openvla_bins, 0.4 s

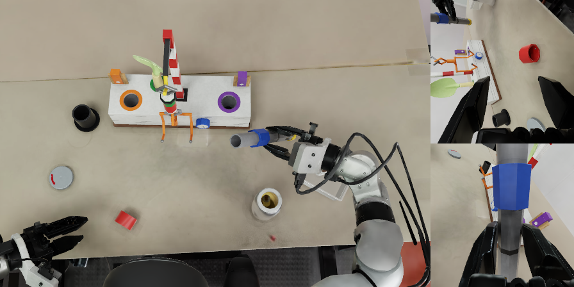R 102 -12 825, -87 -32 36, 26 -94 -22, 26. L -248 158 805, 76 -23 61, -34 67 67, 56. Camera 924, 0 -29 -96

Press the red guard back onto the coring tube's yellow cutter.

128 128 128 130 126 129 0 129 132 132 139 97 175 171
